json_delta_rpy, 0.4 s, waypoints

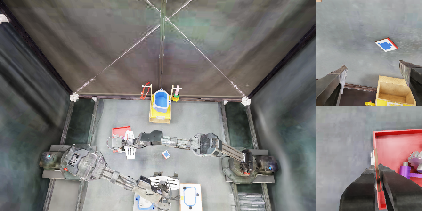R 67 216 74, -7 61 -79, 99 14 2, 2. L -64 -46 120, 46 -25 -85, 7 97 -25, 60. Camera -167 16 1135, 44 0 -90, 2 -100 1

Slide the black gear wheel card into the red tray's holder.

{"right": {"position": {"x": -1.0, "y": -2.3, "z": -11.8}, "rotation": {"roll": -0.7, "pitch": 0.1, "yaw": 0.2}, "grip": 0.00}, "left": {"position": {"x": -0.2, "y": 0.3, "z": 0.6}, "rotation": {"roll": 0.1, "pitch": 0.2, "yaw": 0.1}, "grip": 0.81}}
